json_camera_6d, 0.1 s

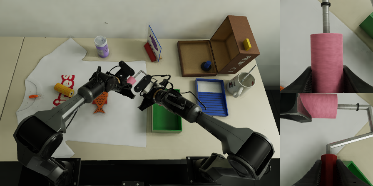R 32 -2 791, -32 -12 94, 68 -72 14, 20. L -65 -32 827, 28 4 96, 73 64 -24, 37. Camera 874, 3 -39 -92
{"right": {"position": [0.032, -0.002, 0.791], "rotation": [-0.663, -0.680, -0.314, 0.676, -0.723, 0.138], "gripper": 0.020}, "left": {"position": [-0.065, -0.032, 0.827], "rotation": [0.624, -0.766, -0.154, 0.728, 0.641, -0.241], "gripper": 0.037}}

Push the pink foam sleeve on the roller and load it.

{"right": {"position": [0.034, -0.003, 0.793], "rotation": [-0.663, -0.682, -0.309, 0.678, -0.722, 0.138], "gripper": 0.005}, "left": {"position": [-0.055, -0.041, 0.829], "rotation": [0.631, -0.766, -0.124, 0.728, 0.640, -0.246], "gripper": 0.021}}
